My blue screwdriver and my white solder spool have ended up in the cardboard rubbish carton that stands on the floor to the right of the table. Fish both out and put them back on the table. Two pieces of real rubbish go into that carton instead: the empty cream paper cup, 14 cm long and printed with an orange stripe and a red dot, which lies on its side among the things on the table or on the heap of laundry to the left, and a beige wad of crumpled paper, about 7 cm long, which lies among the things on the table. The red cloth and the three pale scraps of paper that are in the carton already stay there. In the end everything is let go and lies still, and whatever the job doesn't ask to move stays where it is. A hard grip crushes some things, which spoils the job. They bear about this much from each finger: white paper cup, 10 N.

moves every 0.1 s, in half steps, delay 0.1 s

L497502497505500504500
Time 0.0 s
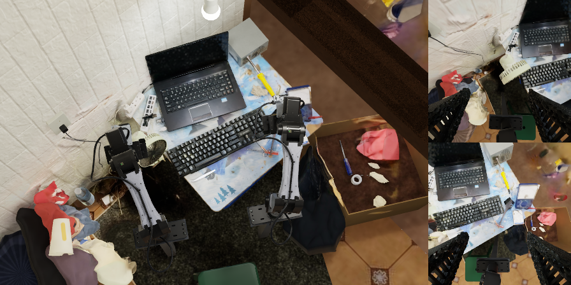C572 R555955422490587548599502517094 L419955396490588546598501520094

L493504494511500507500
L473514478505500512500
L452514462502498517500
L453508468500500515500
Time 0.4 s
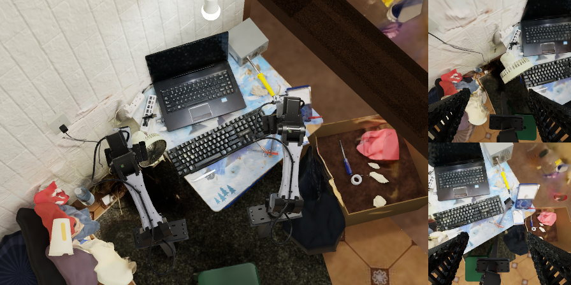C572 R555955422490587548599502517094 L416959392487588545598503522094

L451516466494502515500
L448520461491504516500
L439530450487504517500
L453520460489506516500
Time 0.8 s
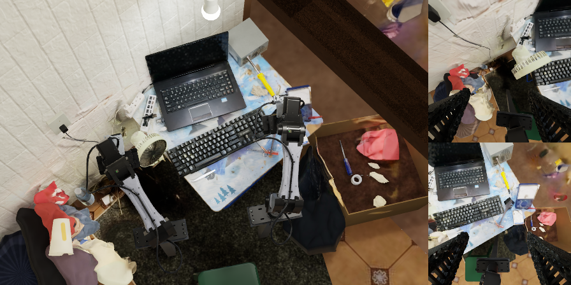C572 R555955422490587548599502517094 L408964385483590539597508524094

L453518460488508515500
L448520457486508513500
L438530446480504511500
L450528457483506510500
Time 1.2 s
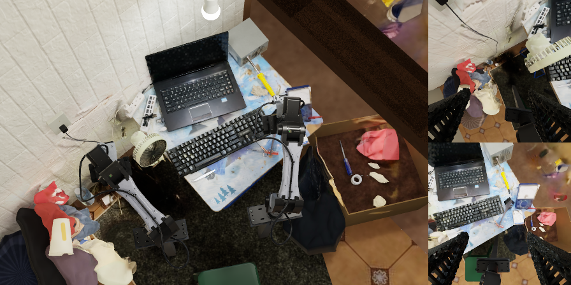C572 R555955422490587548599502517094 L400967378478592533596514525094

L451532460481508507500
L446536456480508505500
L436540447479506502500
L449534459483508502500
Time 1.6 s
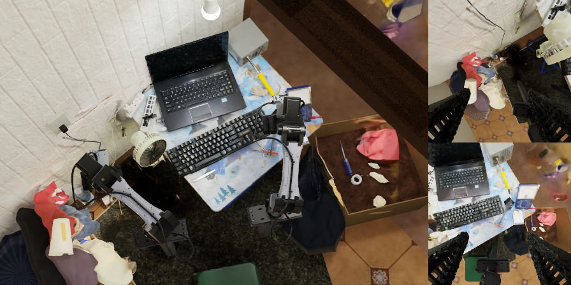C572 R555955422490587548599502517094 L392972371477594524596517523094

L449534459484510500500
L448536455484510500500
L440542446480508497500
L451536458485508496500
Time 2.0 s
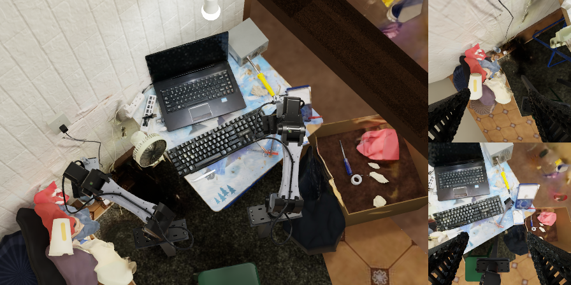C572 R555955422490587548599502517094 L383977363478596517596518522094

L451536458485510496500
L449536453485510494500
L441538444486508492500
L452530456487508494500
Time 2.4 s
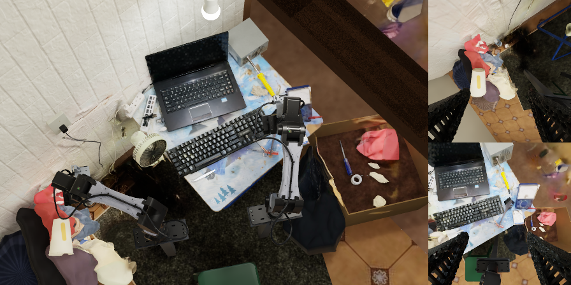C572 R555955422490587548599502517094 L375984356484598510597514520094

L449522459488508497500
L444516456490510497500
L432522446491508495500
L444520454491506495500
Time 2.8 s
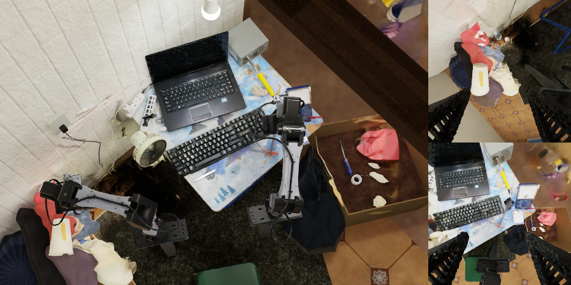C572 R555955422490587548599502517094 L367990349488599506598511518094

L448522455493508494500
L446522454493510494500
L438526446494508492500
L453524454494508490500
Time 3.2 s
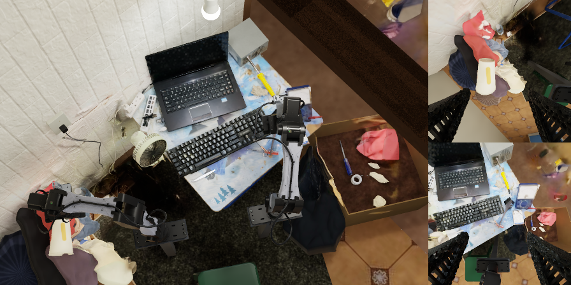C572 R555955422490587548599502517094 L358995342491600503598508517094

L458524457494508490500
L461520460496508491500
L464518459496506491500
L471520461497506489500
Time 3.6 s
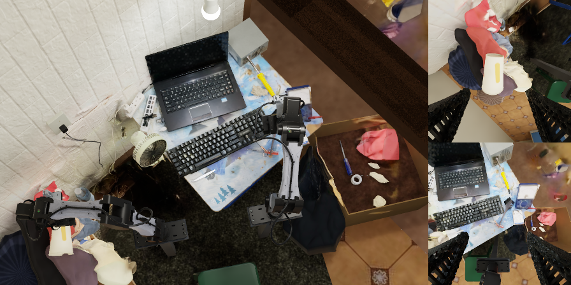C572 R555955422490587548599502517094 L349999336493600502599506515094

L482516468497506489500
L490512475497506489500
L498510479497504487500
L501510480497504487500
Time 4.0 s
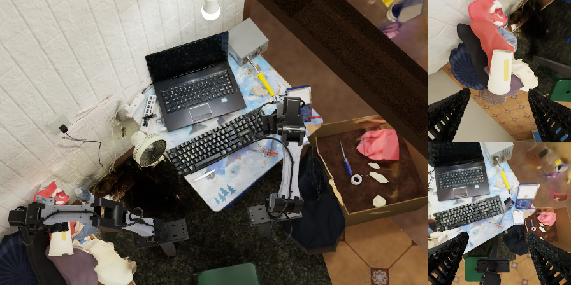C572 R555955422490587548599502517094 L344999332494600501599506514094

L503510480498504485500
L508510479498502485500
L508510479498502485500
L512510480498502485500
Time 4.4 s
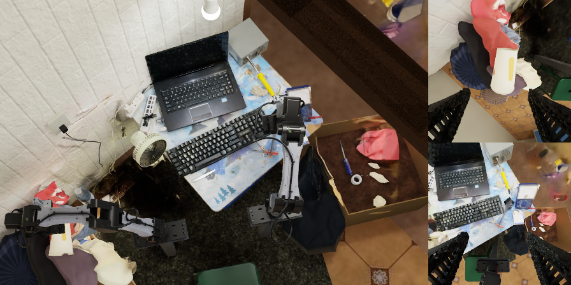C572 R555955422490587548599502517094 L342999330495600501599505514094

L516508486498502485500
L520506489498502485500
L521504491498502485500
L521502493497502487500
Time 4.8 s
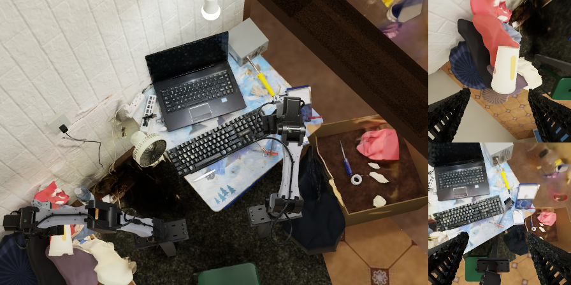C572 R555955422490587548599502517094 L341999329495600501599504514094

L519504493499502487500
L521504493499502487500
L521504493499502487500
L521504493499502487500
L521504493499502487500
L521504493499502487500
L519504493499502487500
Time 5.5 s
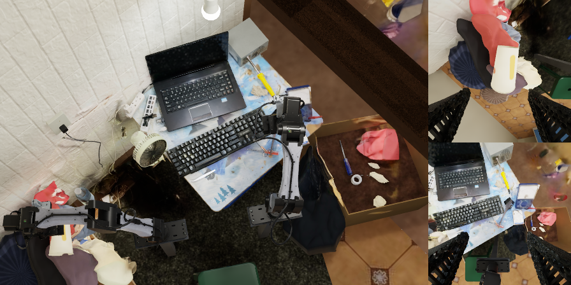C572 R555955422490587548599502517094 L342999329497600501599503513094

L514504495498502491500
L509502496
L507500498
L506500500
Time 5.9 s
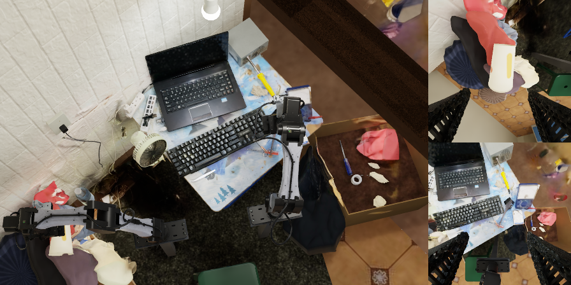C572 R555955422490587548599502517094 L343999328500600500599500512094

L504500499
L504500499
L504500499
L504500499
L504500501
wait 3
L503524503
L504548507499504498500
L506578510496506499500
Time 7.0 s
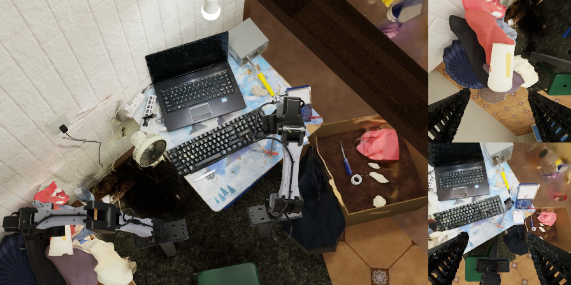C572 R555955422490587548599502517094 L344999328501600500599499512094

L503596513494510500500
L493586511495510505500
L484578514495510509500
L479574515495508511500
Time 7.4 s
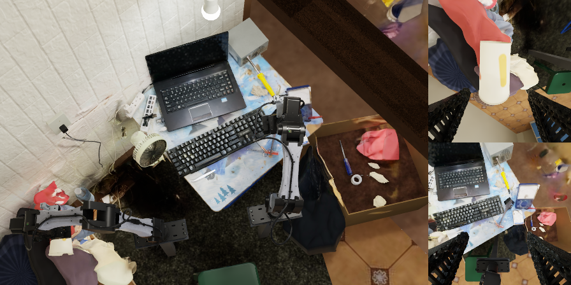C572 R555955422490587548599502517094 L347999328505600497599495510094

L484560514498506508500
L486558513498506508500
L489550511498504508500
L493550511498504506500
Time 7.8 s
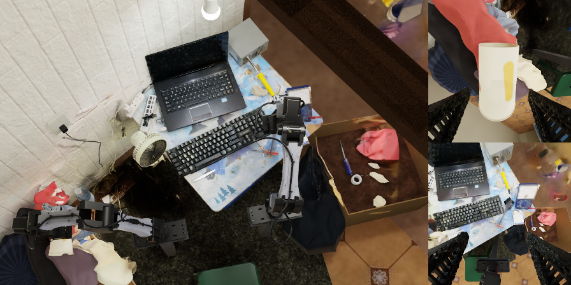C572 R555955422490587548599502517094 L346999329503600496600497508094

L493542511
L495538511
L497534512
L499534510
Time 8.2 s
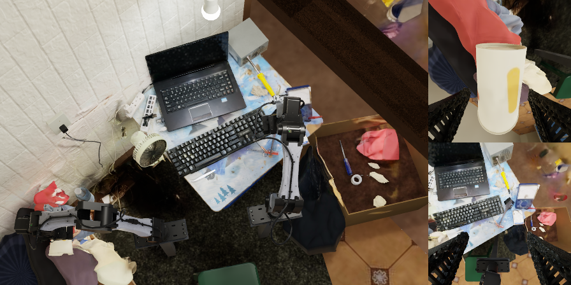C572 R555955422490587548599502517094 L345999329502600496600498508094

L499536510
L501536511
L501536511
L501528511499504502495
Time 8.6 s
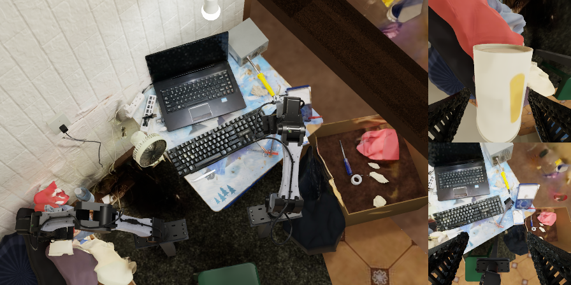C572 R555955422490587548599502517094 L345999329502600496600498508094

L501522511499504502495
L501518511501504502495
L503518511500504500495
L505518512500504500495
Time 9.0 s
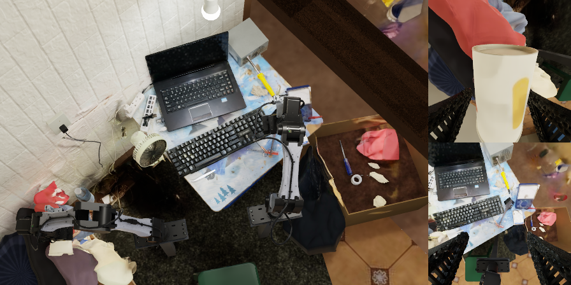C572 R555955422490587548599502517094 L344999329502600496600499508087

L506516510500502500495
L506516510500502500495
L506516510500502500495
L506516510500502500495
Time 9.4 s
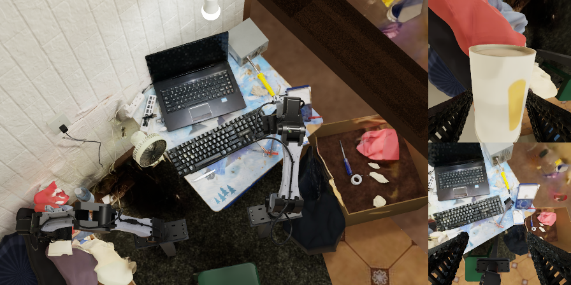C572 R555955422490587548599502517094 L344999329502600496600499508080

L506516510500502500495
L506516510500502500495
L504514509500502500495
L504510507500502500509
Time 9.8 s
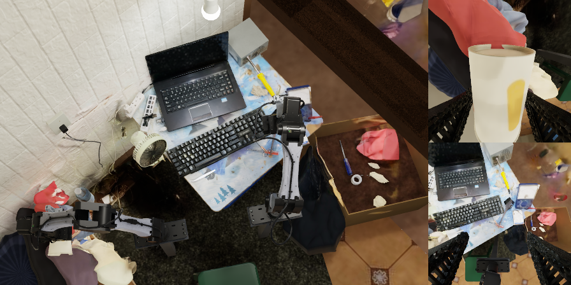C572 R555955422490587548599502517094 L344999329501600496600499508080

L504508507
L504508507
L504506507
L504506507
L504506507
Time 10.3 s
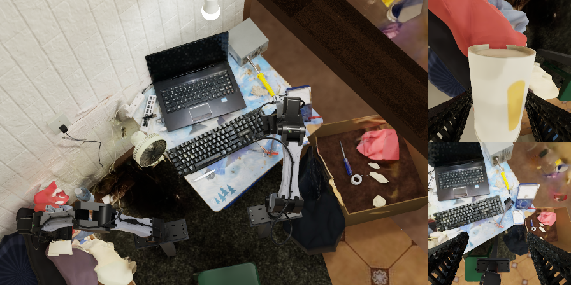C572 R555955422490587548599502517094 L344999329501600495600499507080

L504506507
L504506507
L504506507
L504506507
L504506507
L504506507
L504506507
L504480507504498501500
L504454507504494501500
L512410518505486504500
L520368526507478506500
L540342550508472508500
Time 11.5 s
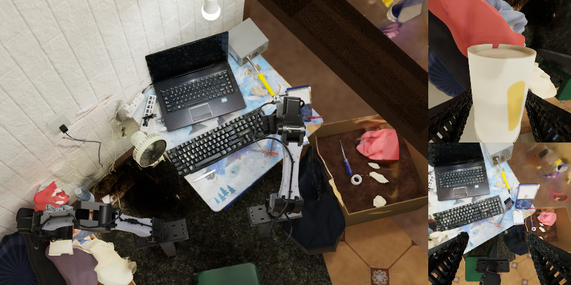C572 R555955422490587548599502517094 L347999330503600494599497510080

L528362543509478513500
L545370556509474511500
L564386567510472509500
L585386583512468508500
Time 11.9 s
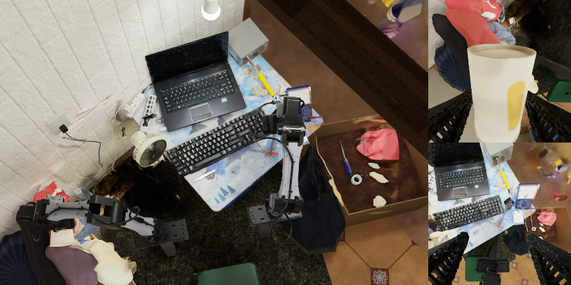C572 R555955422490587548599502517094 L351999339497600496598504518080

L599382592516468511500
L600382590518464511500
L601388586522462512500
L599394585524460511500
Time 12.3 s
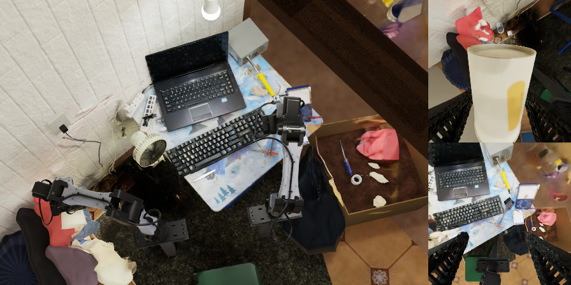C572 R555955422490587548599502517094 L364999355489599501596510528080

L601396586528460510500
L599396585533460509500
L599396583536460506500
L595392584540460505500
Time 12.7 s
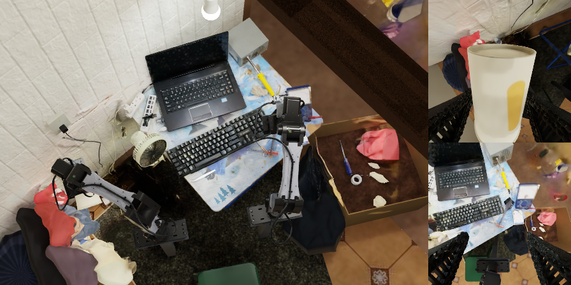C572 R555955422490587548599502517094 L379987371484598510591511539080

L584400573539464502500
L570402563539466502500
L562408552537468500500
L546422537533472501500
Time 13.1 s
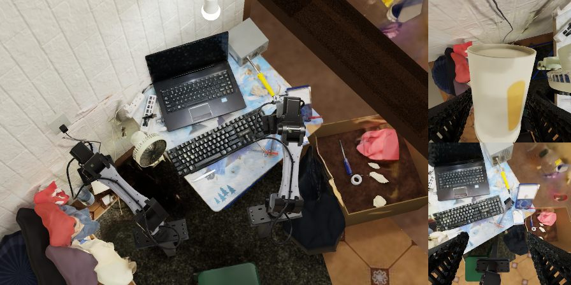C572 R555955422490587548599502517094 L391978382483596520586505550080

L550424537532476498500
L558424539532476496500
L568416548535478495500
L554422536534480497500
